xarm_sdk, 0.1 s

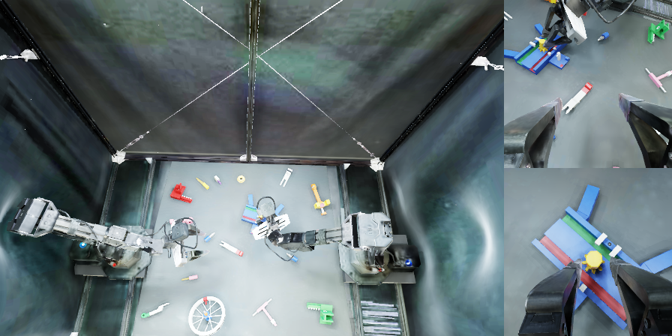R 151 -63 47, 63 32 -70, 45 -89 0, 26. L 12 148 188, 14 -86 -49, -95 -26 17, 60. Camera -202 5 1269, 43 -2 -90, 2 -100 3
right.set_servo_cartesian([150.9, -62.6, 47.1, 179.8, -45.3, 27.0])
right.set_gripper_position(374)
left.set_servo_cartesian([12.3, 147.9, 187.7, 160.7, -58.5, -58.3])
left.set_gripper_position(850)

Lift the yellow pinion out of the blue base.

right.set_servo_cartesian([154.7, -59.8, 43.1, 180.0, -45.3, 27.0])
right.set_gripper_position(363)
left.set_servo_cartesian([12.2, 147.9, 187.8, 160.7, -58.5, -58.3])
